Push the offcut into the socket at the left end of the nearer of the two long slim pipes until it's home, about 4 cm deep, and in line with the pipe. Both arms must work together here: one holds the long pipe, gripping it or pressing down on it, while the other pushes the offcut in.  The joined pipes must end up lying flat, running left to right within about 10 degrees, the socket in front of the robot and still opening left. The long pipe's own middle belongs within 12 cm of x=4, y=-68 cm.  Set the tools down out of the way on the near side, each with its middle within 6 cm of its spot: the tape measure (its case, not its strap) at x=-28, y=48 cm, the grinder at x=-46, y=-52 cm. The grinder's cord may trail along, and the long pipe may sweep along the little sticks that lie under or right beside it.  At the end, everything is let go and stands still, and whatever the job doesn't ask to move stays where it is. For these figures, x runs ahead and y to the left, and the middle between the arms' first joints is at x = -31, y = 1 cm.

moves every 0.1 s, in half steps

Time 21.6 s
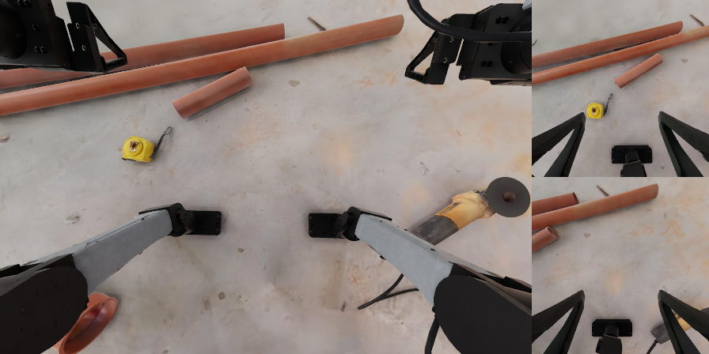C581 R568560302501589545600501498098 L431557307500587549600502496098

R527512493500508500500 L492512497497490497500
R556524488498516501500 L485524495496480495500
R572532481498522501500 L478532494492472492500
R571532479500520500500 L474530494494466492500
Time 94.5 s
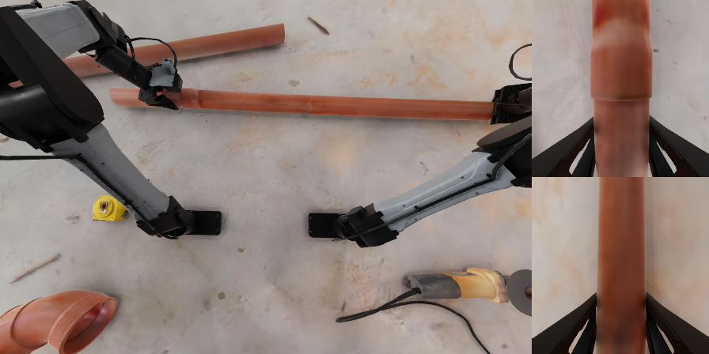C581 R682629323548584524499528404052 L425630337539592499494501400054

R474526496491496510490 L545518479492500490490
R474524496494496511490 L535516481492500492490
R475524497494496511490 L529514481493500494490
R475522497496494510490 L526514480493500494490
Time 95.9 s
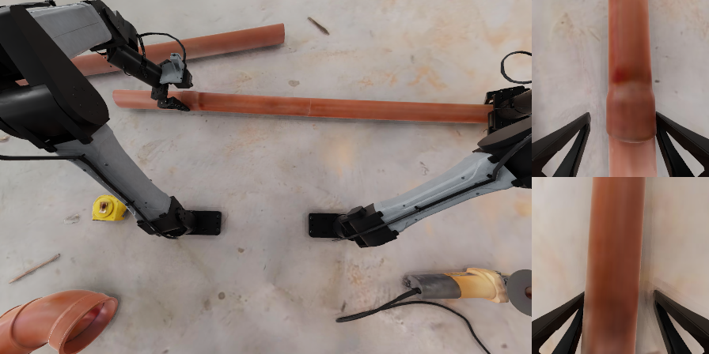C581 R680632319544588518504519402084 L436628338549587500493504400084

R492502518513510505500 L463536474487500516500
R494500516513512505500 L461530479490500517500
R496500512510512504500 L461528484492500516500
R512488508512514497500 L455520495495500519500
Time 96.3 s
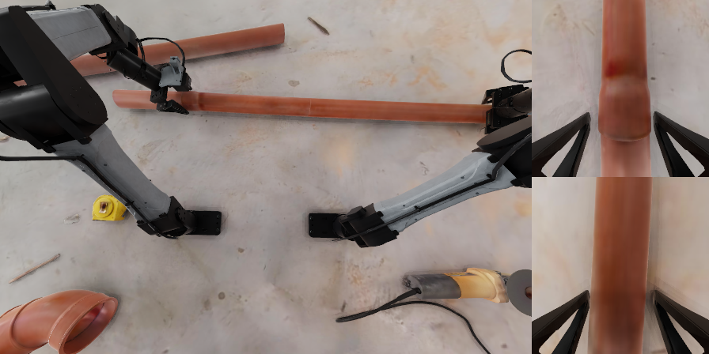C581 R679632321543588521502522403084 L434630336548588499495502400084

R529476501511514489500 L451510507500500520500
R518450492507512491500 L454476508502502516500
R499428483502508495500 L457446511503502512500
R493396479501508493500 L469418504506504510500
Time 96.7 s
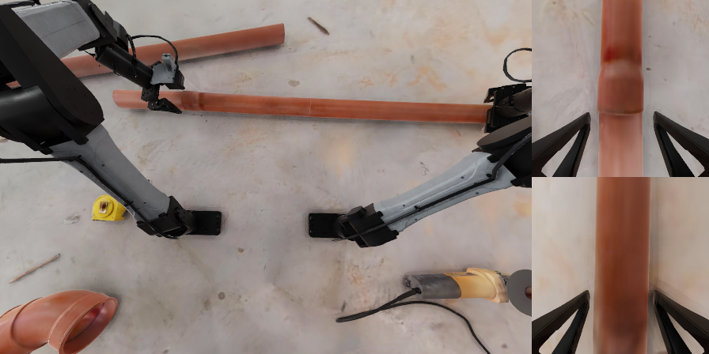C581 R679632321543587522500524403084 L430627335545589498496499400084

R499358481507506486500 L479404502514506512500
R505328485512506478500 L492388492519506514500
R508358488511506480500 L491410499521506513500
R504370483509506481500 L495408493521504513500
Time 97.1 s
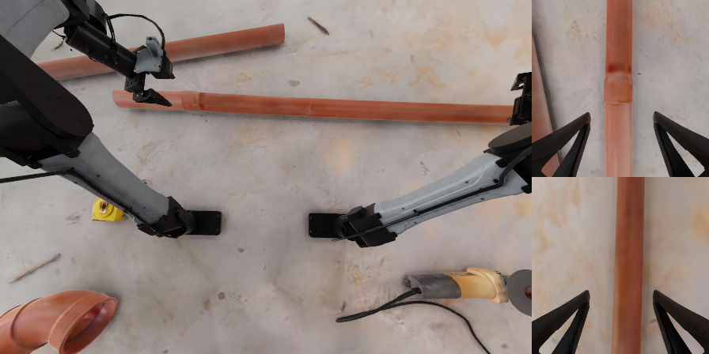C581 R678614320548584525501528404084 L429612333544590503496505400084

R501414482504506488500 L495444493513504510500
R503436481502506490500 L495466498508504508500
R504446483503506492500 L496484500503504507500
R505450485501506493500 L494492500500504506500
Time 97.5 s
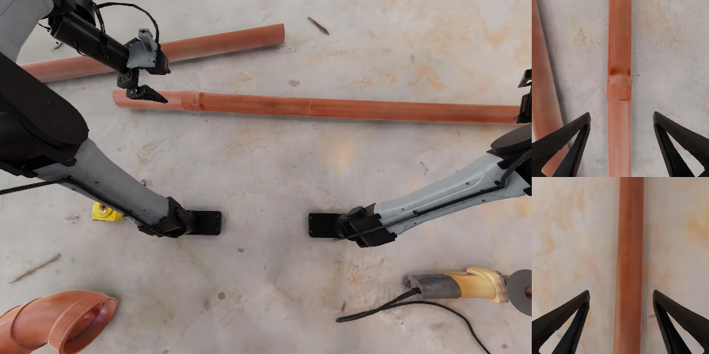C581 R678612320548584525501528404084 L430607333543590505496508400084

R506448484503506492500 L494490500503504507500
R507446486502506490500 L494490502503504507500
R510448487504506490500 L493492503503504507500
R509462490503506492500 L495490504503504507500
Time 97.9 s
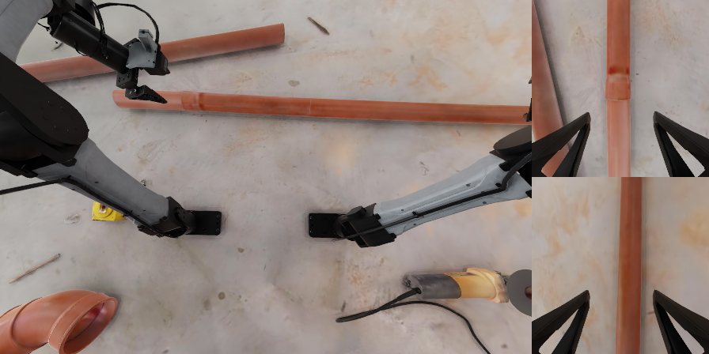C581 R678605319551582526501530405084 L429607332541591505495508400084

R506486493 L495492504504502505500
R503506497 L497494503
R502512499 L500494500
R500512500 L501496502
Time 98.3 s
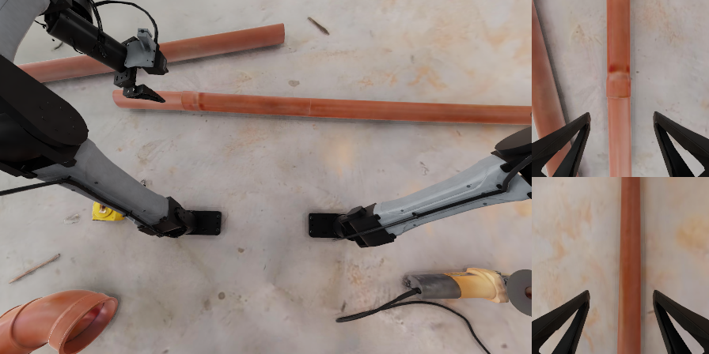C581 R678603319553581526500530405084 L428607333540592505494508401084

R500512500
R500512500
R500512500
R500510500
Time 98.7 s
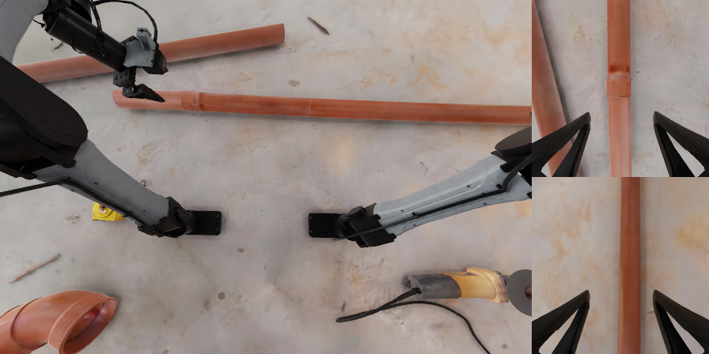C581 R678604319553581526500530405084 L428606333540592506494509401084

R498510501
R498508501
R500508500
R500506500
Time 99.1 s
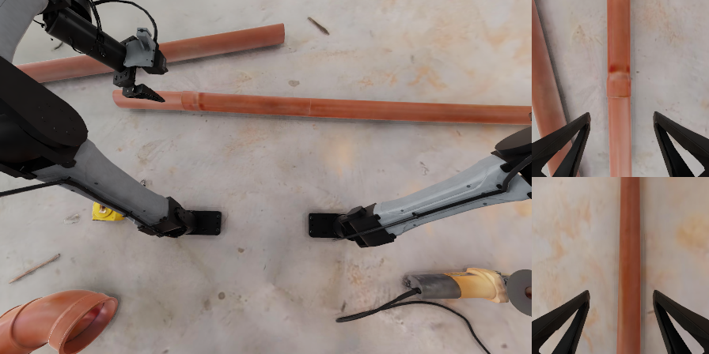C581 R678604319553581525500530405084 L428606333540592506494509401084

R501504502
R501504502
R501504502
R501504502
R501504502
R500504500
R501504502
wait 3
R502496499
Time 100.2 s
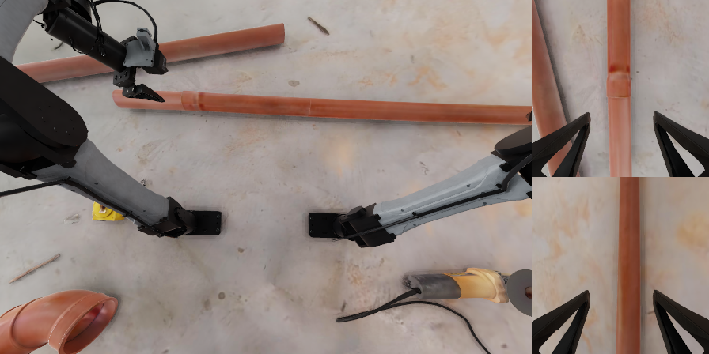C581 R678605319552582525500530404084 L428606333540592506494509401084

R502494499
R501496502
R501496502
R501494502
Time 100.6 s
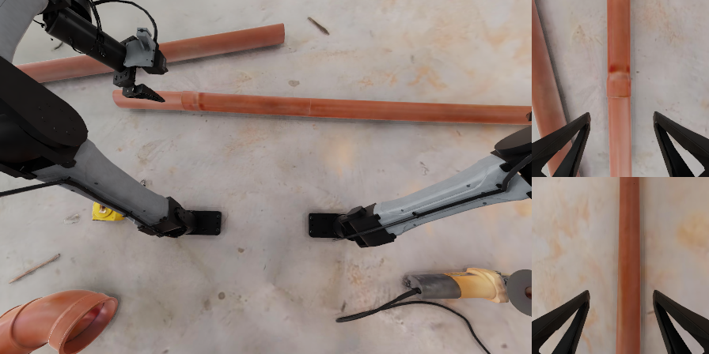C581 R678605319552582525500530404084 L428606333540592506494509401084

done
